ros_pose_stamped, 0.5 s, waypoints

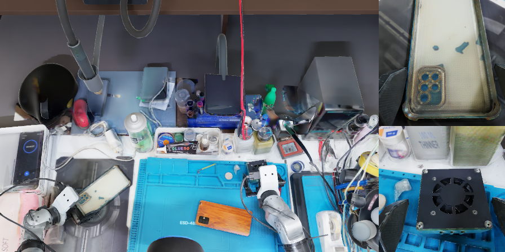R 337 -222 31, 83 14 -55, 16 -99 -1, 82. L 249 303 16, 52 -59 -61, -75 -66 1, 81. Camera -8 -34 1043, 45 3 -89, 2 -100 -2
right_pose: {position: {x: 0.3374, y: -0.2216, z: 0.0305}, orientation: {x: -0.877, y: -0.066, z: -0.474, w: 0.043}}
right_gripper: {position: 0.0822}
left_pose: {position: {x: 0.2486, y: 0.3027, z: 0.0164}, orientation: {x: 0.820, y: -0.368, z: 0.399, w: 0.183}}
left_gripper: {position: 0.0815}

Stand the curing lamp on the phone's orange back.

right_pose: {position: {x: 0.3432, y: -0.2217, z: 0.0247}, orientation: {x: -0.876, y: -0.068, z: -0.475, w: 0.041}}
right_gripper: {position: 0.0422}
left_pose: {position: {x: 0.2486, y: 0.3021, z: 0.0164}, orientation: {x: 0.822, y: -0.364, z: 0.398, w: 0.184}}
left_gripper: {position: 0.0406}
